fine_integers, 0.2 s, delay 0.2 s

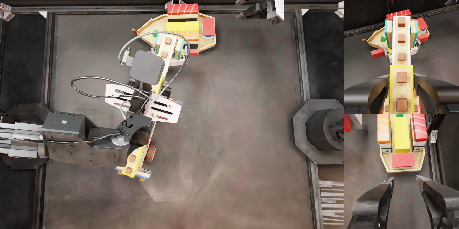R 333 -176 153, 0 70 -71, 100 0 0, 33. L 110 52 214, 69 -22 -69, -31 -95 -1, 31. Camera -29 15 697, 13 0 -99, -1 -100 0
33281,-17608,15299,-17638,-17609,-7237,3317,11048,5211,21362,27495,-4499,11772,3125

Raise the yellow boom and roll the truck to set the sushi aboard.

33288,-17604,15310,-17636,-17610,-7253,3426,12513,4606,23924,26695,-4454,12849,0
